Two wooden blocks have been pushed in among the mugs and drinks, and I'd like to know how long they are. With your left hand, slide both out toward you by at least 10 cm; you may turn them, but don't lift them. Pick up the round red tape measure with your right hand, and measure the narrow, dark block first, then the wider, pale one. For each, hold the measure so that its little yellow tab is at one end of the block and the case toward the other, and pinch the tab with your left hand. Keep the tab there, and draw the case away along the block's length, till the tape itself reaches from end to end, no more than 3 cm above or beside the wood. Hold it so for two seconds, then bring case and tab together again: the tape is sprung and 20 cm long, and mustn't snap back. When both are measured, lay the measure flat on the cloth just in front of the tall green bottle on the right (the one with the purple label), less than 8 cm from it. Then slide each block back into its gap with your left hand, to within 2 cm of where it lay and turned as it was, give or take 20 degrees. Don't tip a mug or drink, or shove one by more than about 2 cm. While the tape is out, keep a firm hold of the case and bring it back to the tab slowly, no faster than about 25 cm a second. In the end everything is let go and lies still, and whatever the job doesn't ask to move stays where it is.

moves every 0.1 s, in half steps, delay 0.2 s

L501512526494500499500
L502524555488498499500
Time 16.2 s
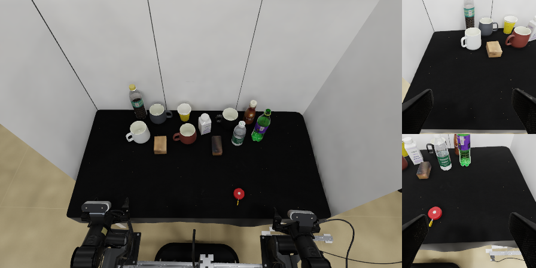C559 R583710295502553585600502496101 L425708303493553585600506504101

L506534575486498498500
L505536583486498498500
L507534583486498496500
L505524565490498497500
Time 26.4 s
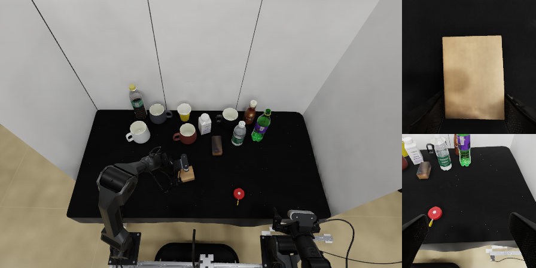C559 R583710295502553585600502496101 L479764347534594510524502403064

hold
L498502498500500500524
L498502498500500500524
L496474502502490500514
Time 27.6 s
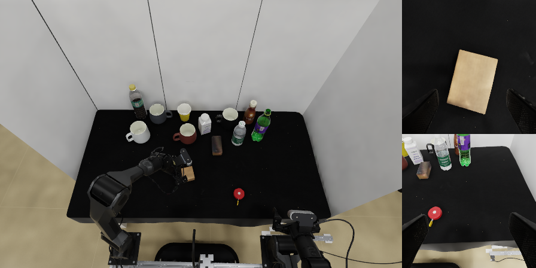C559 R583710295502553585600502496101 L483752347530593520552502415087

L578480561515448492495
L578480561515450490495
L580478559515450490500
L578478557515450492500
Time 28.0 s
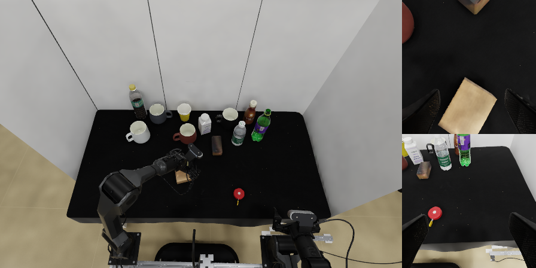C559 R583710295502553585600502496101 L495751354523592532574505433082

L576480555513450491500
L577480553513450491500
L575480553513450491500
L575480553513450491494
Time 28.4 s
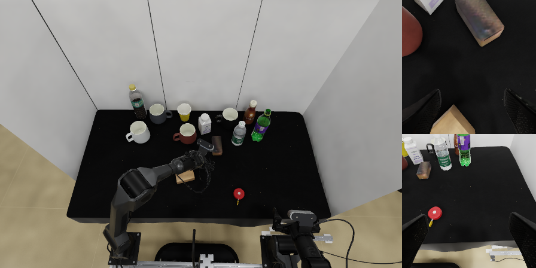C559 R583710295502553585600502496101 L506750361515590542588507453081

L569482550513454493494
L550482540511466495500
L536490536509472495500
L528496537509476495500
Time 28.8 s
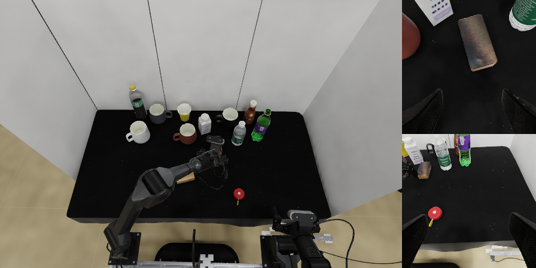C559 R583710295502553585600502496101 L520750368503587549598507481075

L526498537509478495500
L522498533509482495500
L519492526509484495500
L515490524509488495500
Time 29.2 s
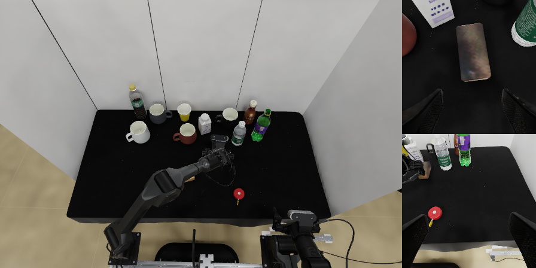C559 R583710295502553585600502496101 L525753372498586551600506493075

L513490524509490495500
L511492523508492497500
L509492523506492497500
L509490523506492497500
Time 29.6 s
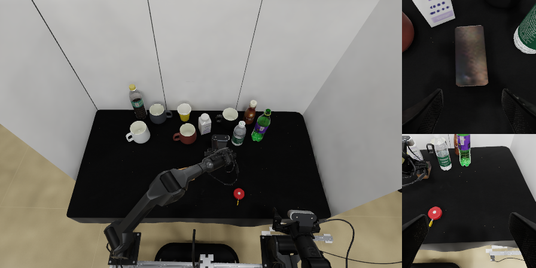C559 R583710295502553585600502496101 L527755375494586552600506501075

L508486519507494495500
L504484515507496495500
L505482513507498495500
L505480513506498497500
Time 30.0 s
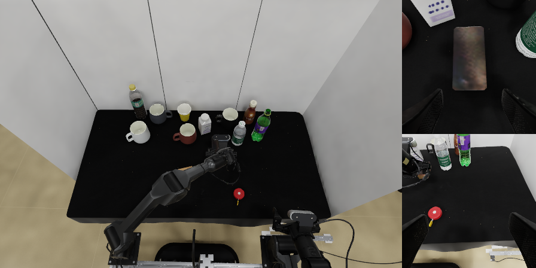C559 R583710295502553585600502496101 L528757376493585552600506504075

L503480512506500497500
L504480515506500497500
L505482513506500497500
L503484510
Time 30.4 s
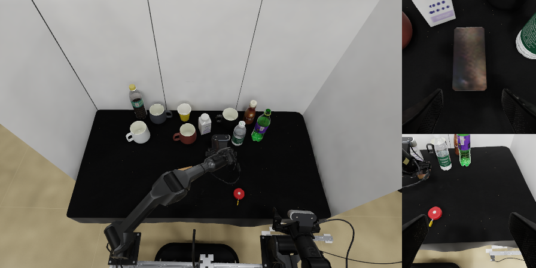C559 R583710295502553585600502496101 L528757376492585552600506505075

L501490506
L500492504
L500494502
L502494502
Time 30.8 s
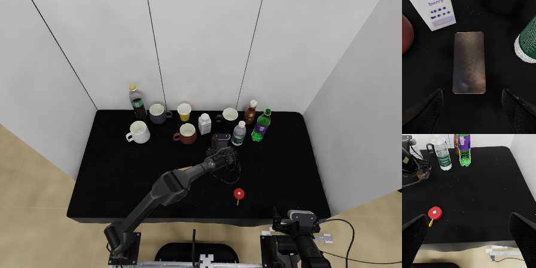C559 R583710295502553585600502496101 L528756377493584553600505505075

L500496502
hold
hold
hold
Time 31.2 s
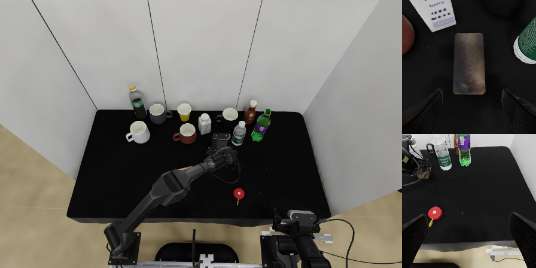C559 R583710295502553585600502496101 L528755378493584554600505505075

hold
hold
hold
hold
hold
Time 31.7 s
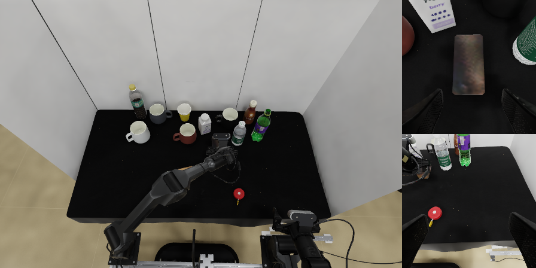C559 R583710295502553585600502496101 L528755378493584554600505505075

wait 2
R501506506496500500500 L499512510
R501514512492500501500 L496524522
R501526524486502502500 L495538530
R502536534479504504500 L494550534
R503542541475504503500 L497548528
R503544541475504503500 L502542522
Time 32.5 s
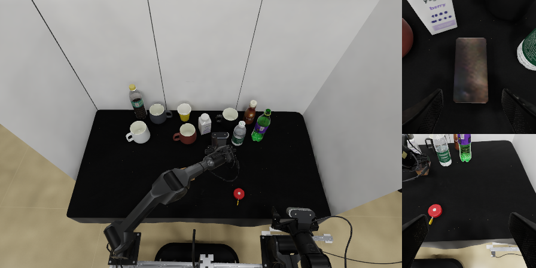C559 R582713297502558581600503496101 L527758381493584554600504507075

R503544541474504501495 L505526513
R502544538474504501494 L506516505
R500544538474504501495 L506510501
R500544536476506501500 L504508500
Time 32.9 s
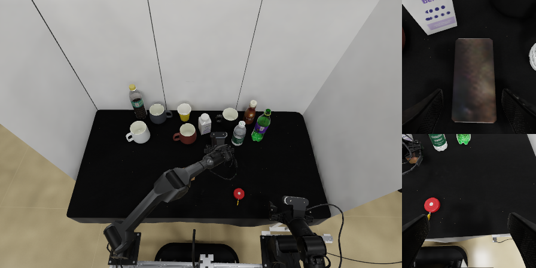C559 R582721303501571571600505494098 L526763385493584554600504507075

R498544534475506503500 L504508498498504500468
R496544534474506501500 L504508498498504500468
R494542532474504501500 L499510476498512502482
R492540531474504501500 L493510453498520502494
